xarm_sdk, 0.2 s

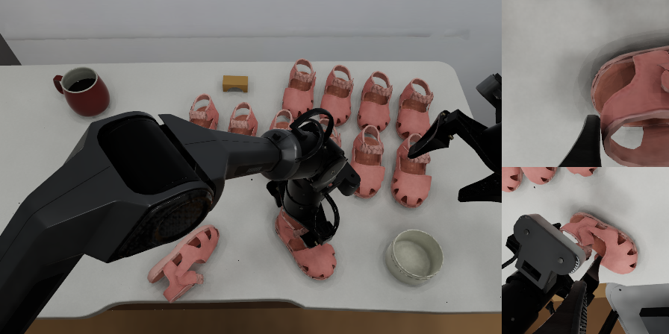R 270 -256 226, 10 47 -88, -45 -76 -46, 96. L 269 -65 65, 1 0 -100, -87 -49 -1, 81. Camera -8 24 712, 52 -1 -86, -3 -100 0
right.set_servo_cartesian([270.0, -256.4, 226.2, -152.1, 7.5, -26.4])
right.set_gripper_position(822)
left.set_servo_cartesian([269.4, -64.8, 64.6, -179.5, -0.2, -60.8])
left.set_gripper_position(693)

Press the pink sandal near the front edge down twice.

right.set_gripper_position(829)
left.set_servo_cartesian([268.7, -63.8, 77.9, -179.4, 0.0, -60.5])
left.set_gripper_position(700)
